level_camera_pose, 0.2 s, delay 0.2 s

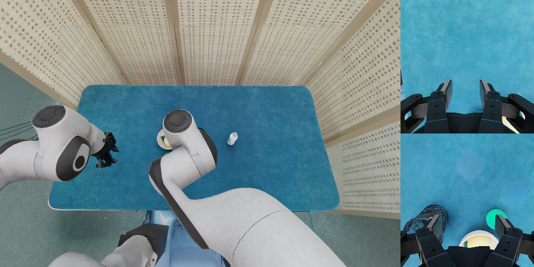R -55 702 181, -1 100 1, -87 0 -50, 68. L -345 681 169, 0 100 -3, 1 3 100, 36. Camera 894, 0 93 36, 100 -1 0
R486675295499600501413500450068 L414670292500600497501503600036

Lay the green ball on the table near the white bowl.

R488675294500600500413500451068
